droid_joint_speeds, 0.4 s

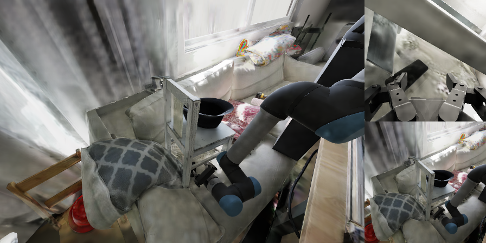R joints -116 41 23 -158 -151 62, 339 499 92, 80 -36 -48, -20 -91 35, 65. Camera 123 820 822, 52 -51 -68, -74 -67 -6

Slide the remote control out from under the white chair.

[0.00, 0.09, -0.19, 0.10, 0.00, 0.00, 0.24]
